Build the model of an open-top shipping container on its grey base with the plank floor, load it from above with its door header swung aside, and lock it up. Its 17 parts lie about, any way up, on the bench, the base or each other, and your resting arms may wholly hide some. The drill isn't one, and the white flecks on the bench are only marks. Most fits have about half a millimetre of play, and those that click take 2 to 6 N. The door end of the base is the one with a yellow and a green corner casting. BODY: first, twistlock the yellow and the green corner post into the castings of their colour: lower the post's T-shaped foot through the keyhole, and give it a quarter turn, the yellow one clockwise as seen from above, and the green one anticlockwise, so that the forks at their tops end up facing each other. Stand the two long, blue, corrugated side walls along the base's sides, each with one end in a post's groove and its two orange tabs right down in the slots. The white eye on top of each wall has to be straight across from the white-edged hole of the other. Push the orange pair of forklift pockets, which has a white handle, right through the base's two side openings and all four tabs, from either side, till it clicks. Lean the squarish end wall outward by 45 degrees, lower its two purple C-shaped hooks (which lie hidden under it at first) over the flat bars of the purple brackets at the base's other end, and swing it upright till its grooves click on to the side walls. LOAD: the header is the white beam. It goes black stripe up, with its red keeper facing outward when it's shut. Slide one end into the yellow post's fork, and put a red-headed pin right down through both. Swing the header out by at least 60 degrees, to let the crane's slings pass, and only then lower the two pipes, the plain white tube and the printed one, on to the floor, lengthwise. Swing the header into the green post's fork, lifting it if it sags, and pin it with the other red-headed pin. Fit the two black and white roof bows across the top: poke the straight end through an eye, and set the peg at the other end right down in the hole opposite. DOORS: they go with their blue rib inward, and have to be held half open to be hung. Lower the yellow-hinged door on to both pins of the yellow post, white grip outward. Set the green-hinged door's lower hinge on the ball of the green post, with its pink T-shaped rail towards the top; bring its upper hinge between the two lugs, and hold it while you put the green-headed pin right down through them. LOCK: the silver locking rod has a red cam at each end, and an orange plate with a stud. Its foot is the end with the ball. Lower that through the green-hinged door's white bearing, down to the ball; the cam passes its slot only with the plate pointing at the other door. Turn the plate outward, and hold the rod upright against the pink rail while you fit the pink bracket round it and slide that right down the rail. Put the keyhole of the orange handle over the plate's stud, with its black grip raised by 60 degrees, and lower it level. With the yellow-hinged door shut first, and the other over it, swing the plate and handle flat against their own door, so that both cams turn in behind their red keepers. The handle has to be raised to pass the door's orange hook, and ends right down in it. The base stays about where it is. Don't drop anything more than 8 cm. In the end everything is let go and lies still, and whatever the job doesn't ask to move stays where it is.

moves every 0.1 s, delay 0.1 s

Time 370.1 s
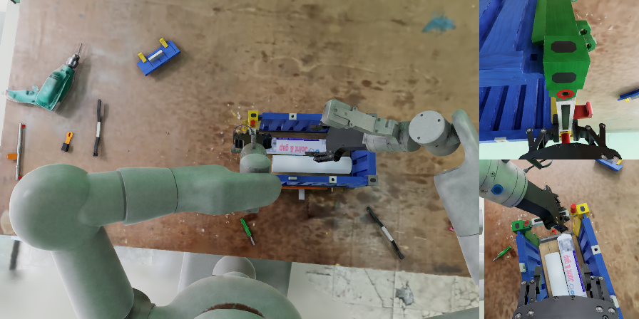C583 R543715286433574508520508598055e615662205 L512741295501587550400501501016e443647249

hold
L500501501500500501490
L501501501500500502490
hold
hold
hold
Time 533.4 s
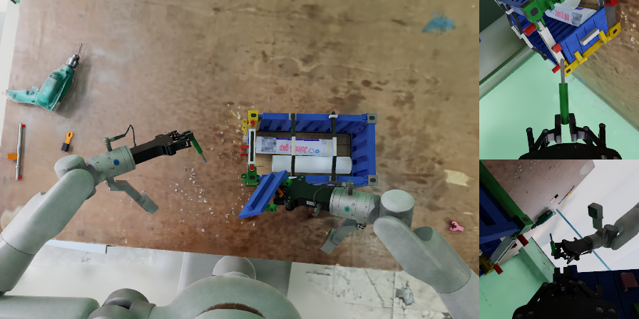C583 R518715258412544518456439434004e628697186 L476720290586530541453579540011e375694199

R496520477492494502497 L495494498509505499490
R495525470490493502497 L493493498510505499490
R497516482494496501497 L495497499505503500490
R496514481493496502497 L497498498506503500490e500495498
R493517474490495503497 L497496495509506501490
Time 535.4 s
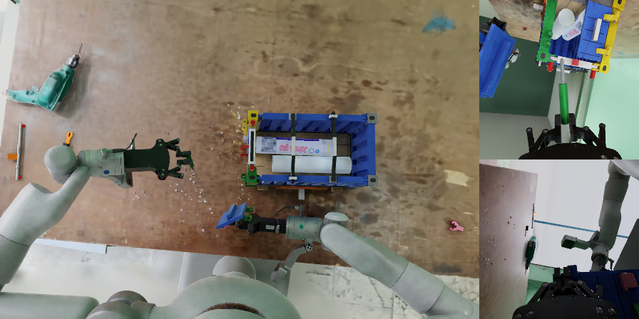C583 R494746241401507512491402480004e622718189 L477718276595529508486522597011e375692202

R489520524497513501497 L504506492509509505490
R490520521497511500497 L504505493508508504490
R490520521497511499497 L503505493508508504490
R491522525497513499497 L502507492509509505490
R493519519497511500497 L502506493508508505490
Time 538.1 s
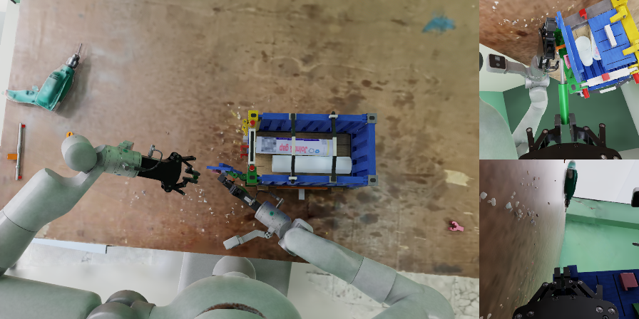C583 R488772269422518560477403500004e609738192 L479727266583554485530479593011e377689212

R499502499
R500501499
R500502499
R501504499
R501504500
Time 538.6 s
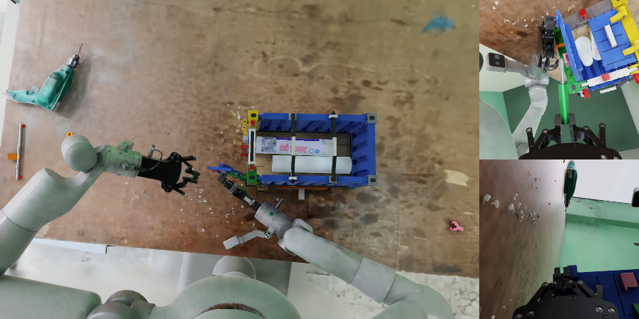C583 R489773269422518560478403500004e609739192 L479727266583554485530479593011e377689212

R500504500
R500503499
R500503499
R500503499
R500503499
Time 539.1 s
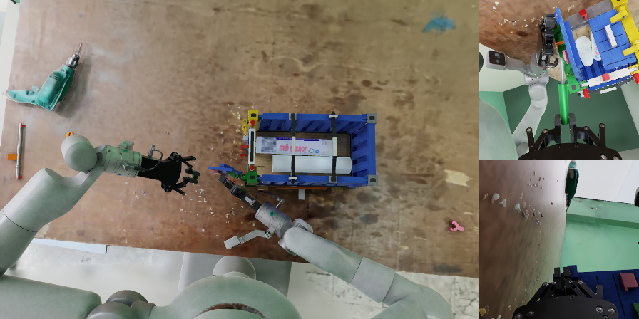C583 R489774269422518560478403500004e608739192 L479727266583554485530479593011e377689212

R500503499
R500502499
hold
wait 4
R499499499499500502497
R499498499499500504497
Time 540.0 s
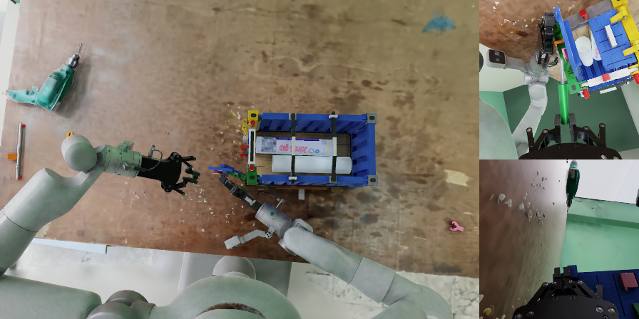C583 R489775269422517560479402500004e608739191 L479727266583554485530479593011e377689212

R499498500500500505497
R499498500500500505497
R499499500500500504497
R499498500500500504497
R499498500499500504497
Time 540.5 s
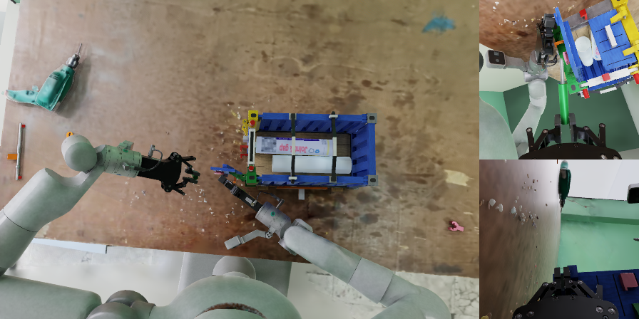C583 R489774269420511560486401500004e607740191 L479727266583554485530479593011e377689212

R499498500499500504497
R499498500500500504497
R499498500500500504497
R499498500500500504497
R500498500500500504497
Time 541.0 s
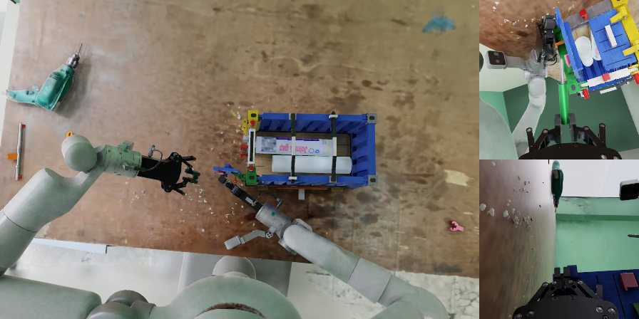C583 R488773269420506560492400500004e607741190 L479727266583554485530479593011e377689212

R500498500499500504497
R499498500499500504497
R499498500500500504497
R499498500500500504497
hold
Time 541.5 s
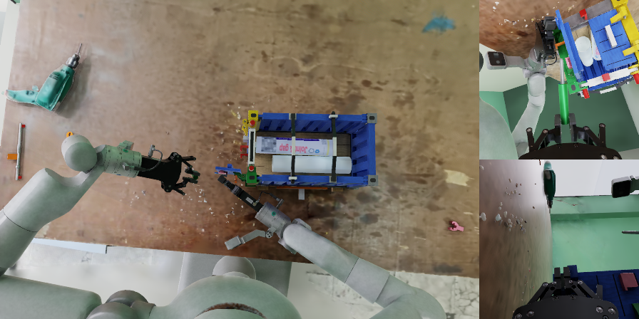C583 R488772269420501559499400500004e606742190 L479727266583554485530479593011e377689212

hold
hold
hold
L510488503497495496490
L519476505494490491490
L524473504492489490490
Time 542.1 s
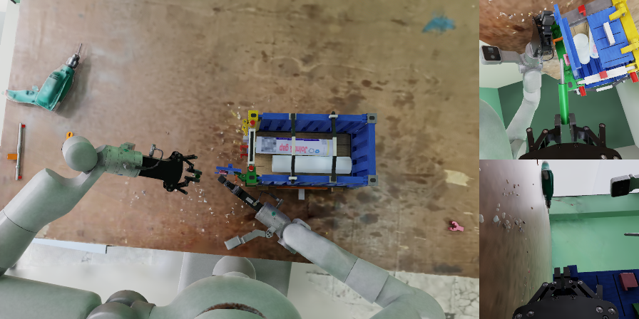C583 R488772269420500560500400500004e606743190 L483723267587548489522482596011e378689212

L525475504491489490490
L531487501490491491490
L533498498491494493490
L527504496492496495490
L521506497495498495490
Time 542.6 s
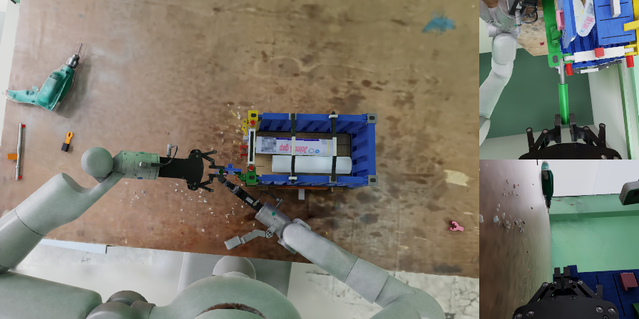C583 R488772269420500560500400500004e606743190 L497717268594534496506496600011e379689215

L517508498496498496490
L515509498496499497490
L512507499498499497490
L510506500498499498490
L508505499498499498490
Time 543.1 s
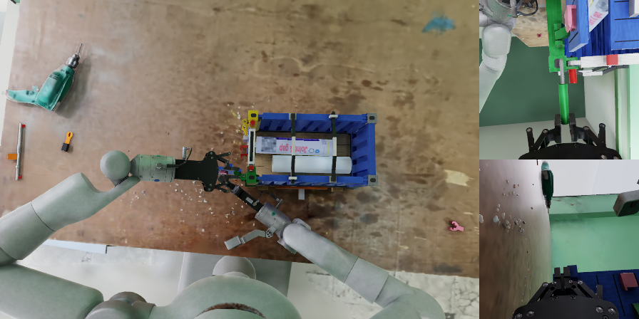C583 R488772269420500560500400500004e606743190 L504721268596528497503500600011e380689220

L507503499e502506504
L506503499498499498490
L507503500
L507503499
L504501500
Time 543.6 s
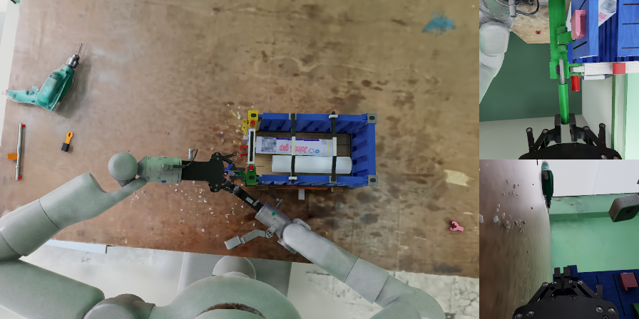C583 R488772269420500560500400500004e606743190 L507722268597526498502502600011e381691222

hold
hold
hold
L499501501501500498490
L498503501502499497490
L498504501
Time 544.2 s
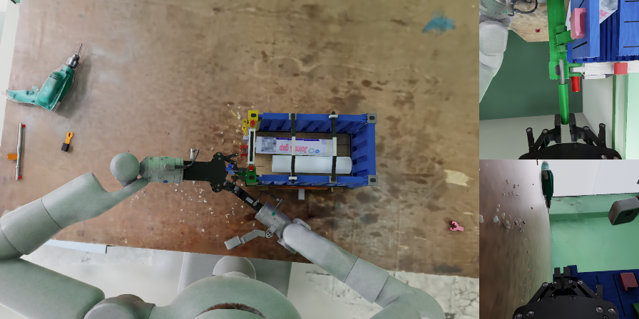C583 R488772269420500560500400500004e606743190 L507723268597523498502500600011e381691222

L499502500
L500502500
L500504500
L500505500
L500504500
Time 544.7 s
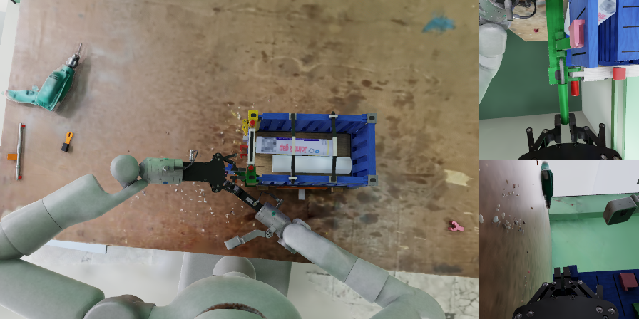C583 R488772269420500560500400500004e606743190 L507724268597523498502500600011e381691222

L500504501
L500505500
L500506500
L500508500
L500508500
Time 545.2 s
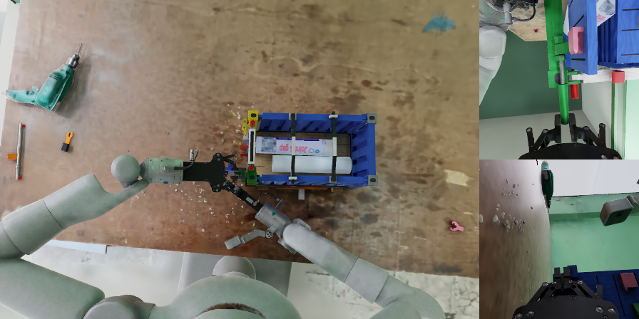C583 R488771269420500559500400500004e606743190 L507726268597523499501500600011e381692222

L500505500
L500504500
L500505500
L500505499
L500505499
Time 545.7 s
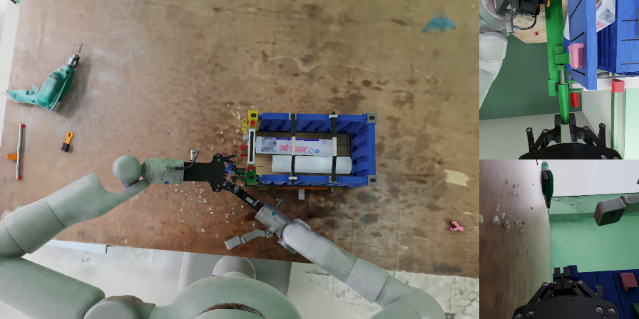C583 R488771269420500559500400500004e606743190 L507728268597523499501500600011e382692223

L500505499
L500506500
L500506500
L500506499
L500506499
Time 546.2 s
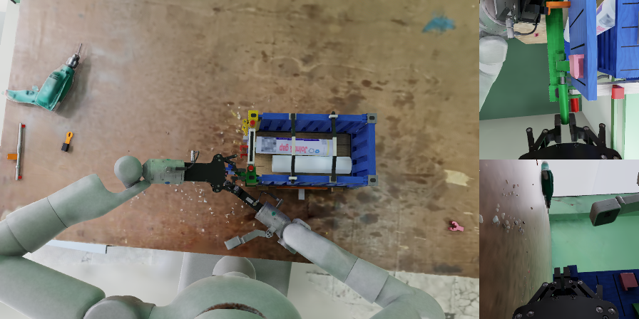C583 R488771269420500560500400500004e606743190 L507730268597523499501500600011e382693223

L500506500
L500506500
L500506500
L500504499
L500502499
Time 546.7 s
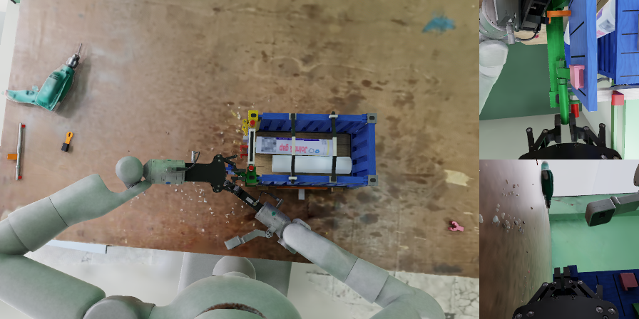C583 R488771269420500560500400500004e606743190 L507732268597523499501500600011e382693224

hold
hold
L500501500500500500514
L500500500500500500513
L500500500500500500511
hold
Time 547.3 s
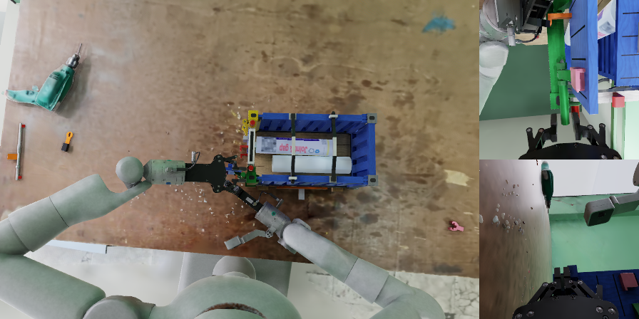C583 R488771269420500560500400500004e606743190 L507733268597523499501500600022e382693224

L497499501
L494498501
L490497501
L488496501
L491496502
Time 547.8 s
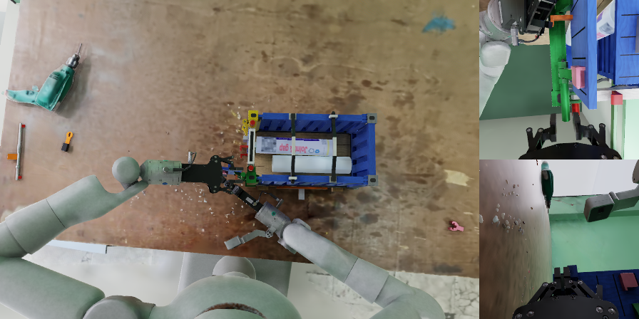C583 R488771269420500560500400500004e606743190 L504732268597523498501501600022e381693222

L493497502
L493497501
L492496502
L492496502
L493496502
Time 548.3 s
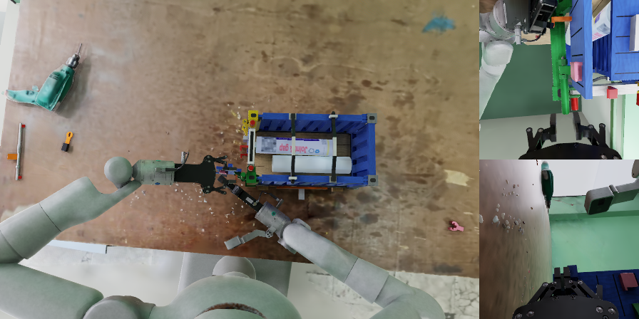C583 R488771269420500560500400500004e606743190 L501732268597523498502501600022e380693218

L493496502
L496497502
L498498502
L499498502
L499498502
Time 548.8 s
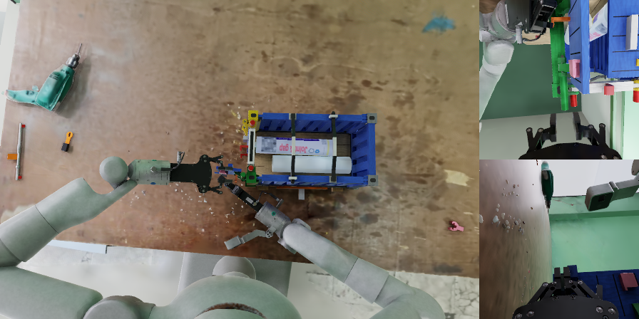C583 R488771269420500560500400500004e605743189 L499731268597523499501500600022e379692217

L500498502
L500498501
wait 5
R501500504500507500497
R501500508500513500497
R501501508500514500497
R502501507500513500497
R501501506499510501497
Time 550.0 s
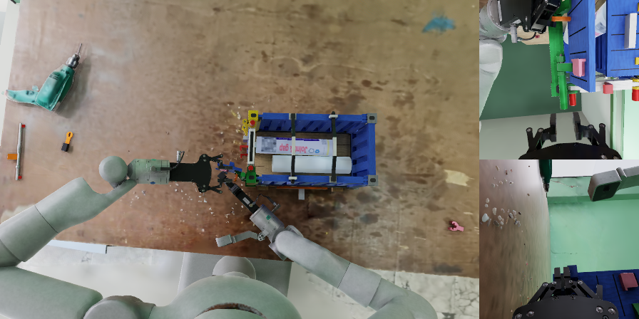C583 R489771272432500573500400499004e601747187 L499731268597523499501500600022e379692217

R502501506499510501497
R502501506500511500497
R502501506500511500497
R501502503499506500497
R500502501
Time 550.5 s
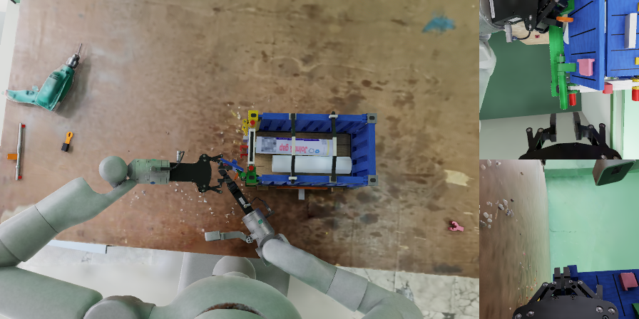C583 R489771275445500583500400500004e597751185 L499731268597523499501500600022e379692216

hold
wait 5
R501501500 L487507505497498503500
L474513509494497506500
R502501499 L467516513493495508500
R502501499 L481510508496497505500
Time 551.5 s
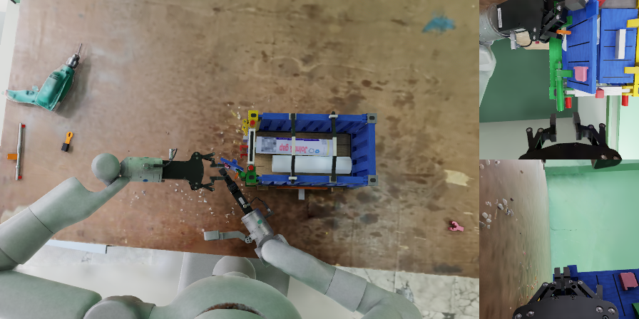C583 R489771274445500583500400500004e596751185 L490735271595530501497507600022e378692213

R501501500500500500514 L481510508496497504500
R501501500500500500513 L474514509494496506500
R502502501500500500511 L467517513493494508500
R503502501 L480510507496497505500
R503503502 L480510507495496504500
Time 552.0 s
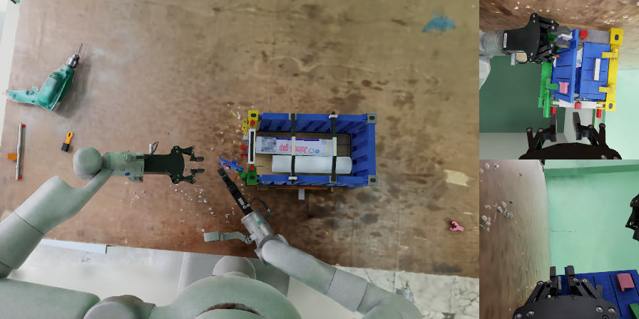C583 R489771274444500583501400500016e596751185 L479740275592538503490515598022e377692209

R502502502 L474513509493495505500
R502501501 L467516513492493507500
L480510508495496504500
R502500499 L480509507495496504500
R502500497 L473512508493494505500
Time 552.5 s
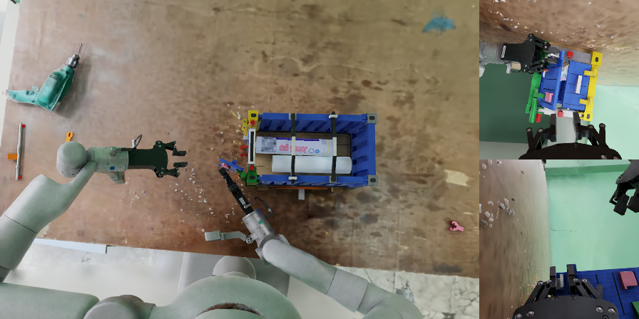C583 R490771274444500583500400500016e597751184 L468745279589546506481524595022e376692207

R503500496 L466515512493492506500
R502500497 L479509507496495504500
R503500494 L480509506495495504500
R505499490 L473512508493494505500
R507500487 L465514511492492506500
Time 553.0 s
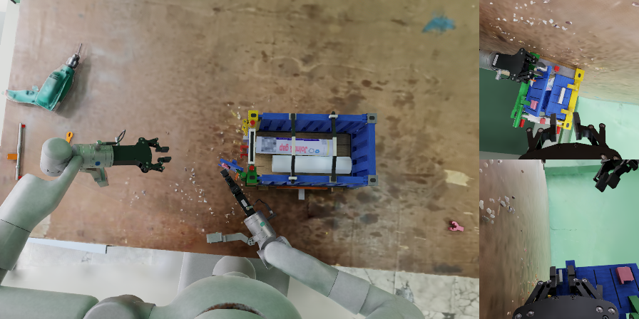C583 R492771272444500583501400500016e598750183 L454751283584554510469533589022e376692205

R504501491 L479508507495495504500
R505502489 L479508507496494504500
R508501485 L472510508494493505500
R510502482 L465513509493491505500
R506502489 L480507506496494503500
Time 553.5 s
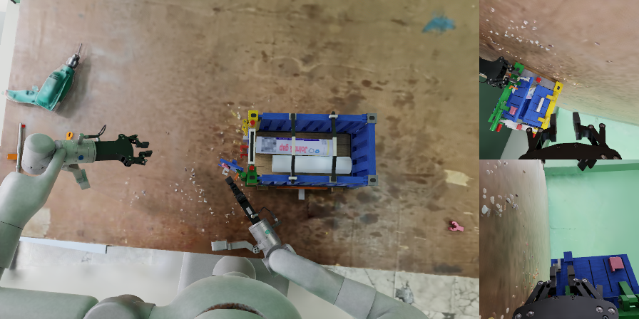C583 R496771266444500583501400500016e602748180 L440756288578561514455539580022e376692204

R501501495 L479508505496494504500
R499500498 L471511506494492505500
L464512509493491505500
L465512508493491505500
L465513507493490506500
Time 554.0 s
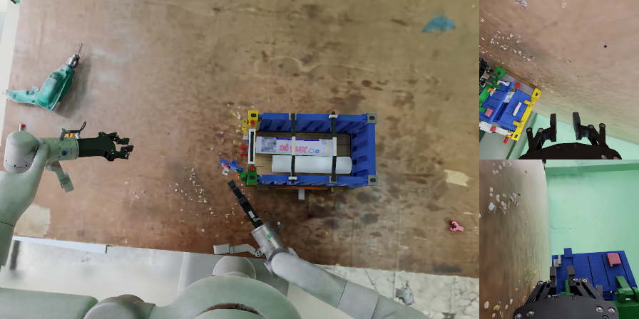C583 R496771265444500583500400500016e603747178 L426760291571568517442543569022e376692204

L465513505494490506500
L479508503496495504500
L478509502496494504500
L471511503495492505500
L463513504494490507500
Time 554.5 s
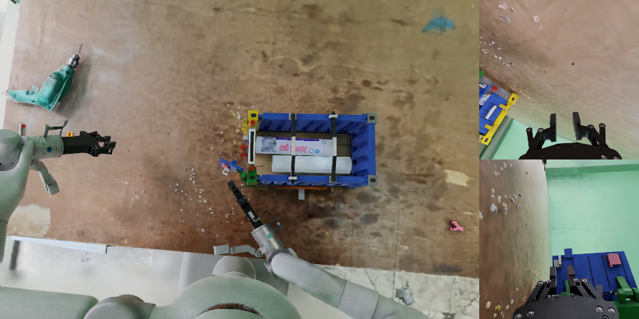C583 R496771265444500583500400500016e603747178 L411765293563575521430543557022e376692205

L477509502496494504500
L478508502497495504500
L470510501495493506500
L463512501494491507500
L478508500497494504500
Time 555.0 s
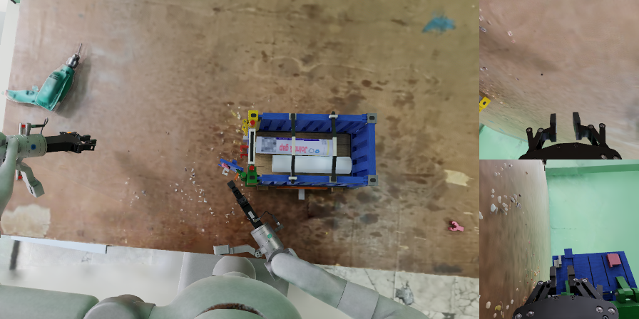C583 R496771265444500583500400500016e603747178 L396769295552582523419540543022e376692206

L478507499497494505500
L470509498495493506500
L462509500495491508500
L478506500497495505500
L478506499498495505500
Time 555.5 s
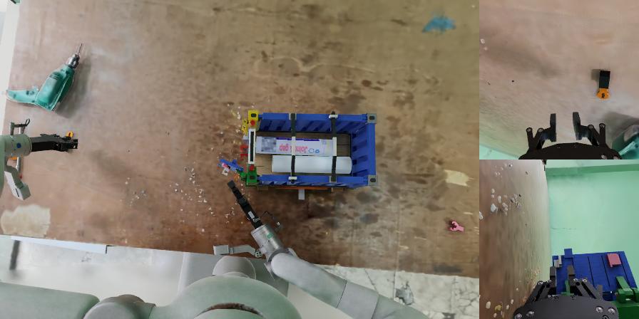C583 R496771265444500583500400500016e603747178 L382772295541588523411534531022e376692208

L470507498497493507500
L461508497496492508500
L477504499497495505500e501506503
L478504497497495505500e501506502
L471506495496494507500
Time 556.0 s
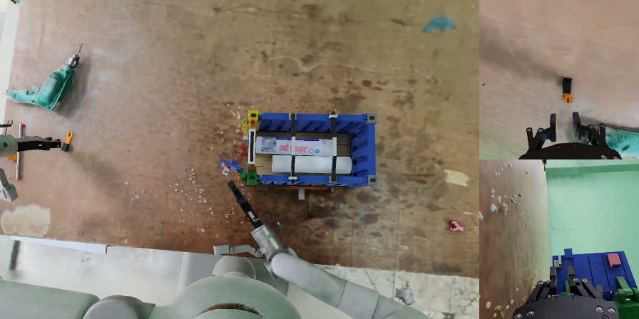C583 R496771265444500583500400500016e603747178 L367773294529593523405525519022e377693209

L462507493496492509500
L478504497498496505500
L477502496497496505500
L470502495497494508500
L467501495497493509500
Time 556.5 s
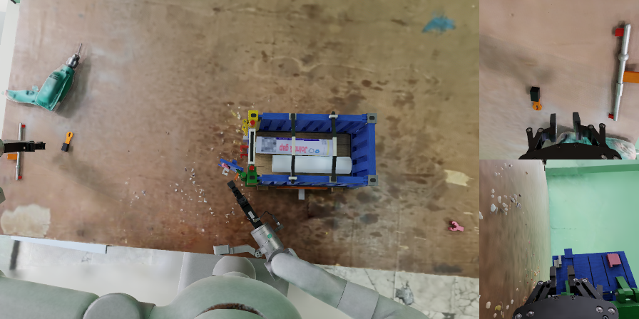C583 R496771265444500583500400500016e603747178 L354774292516596521401515509022e377693210

L478501497498496506500
L482500498499497505500
L481499497498497505500
L482499496498497505500
L487499498499498504500
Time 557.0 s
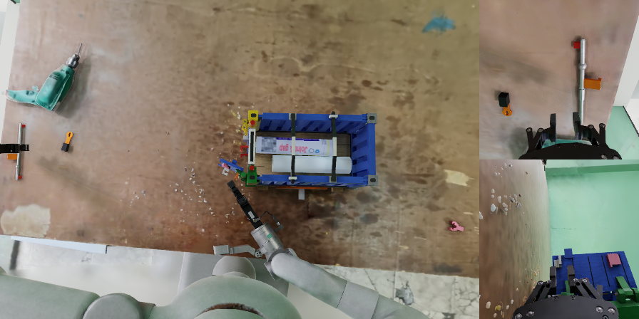C583 R496771265444500583500400500016e603747178 L344774290506598519400506502022e377693211

L489500497499499503500
L490500498499499502500
L493501498499499502500
L494501499499499502500
L494501498499499502500
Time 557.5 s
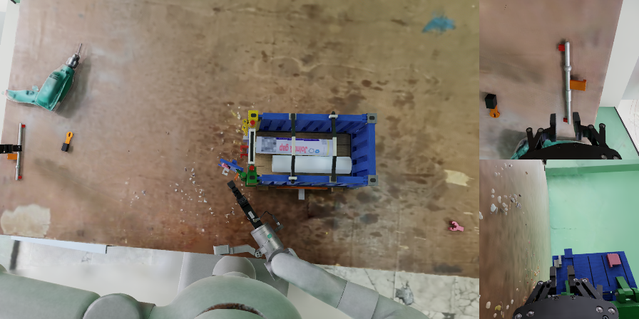C583 R496771265444500583500400500016e603747178 L339773289502598518400502500022e378693212

L493500498499499502500
L494500498499499502500
L497501499
L498502499
L499501499
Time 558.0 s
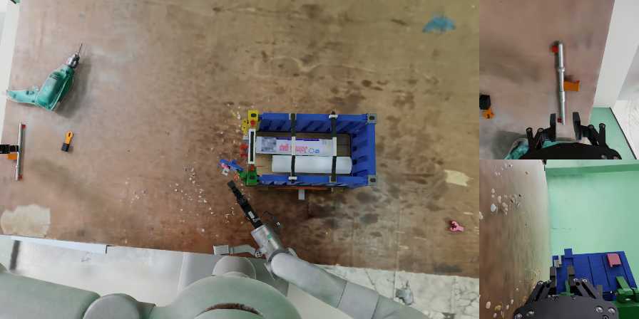C583 R496771265444500583500400500016e603747178 L337773289500598518400500498022e378693213

hold
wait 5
L500503501
L501506502
L501508501
L500508500499500501500
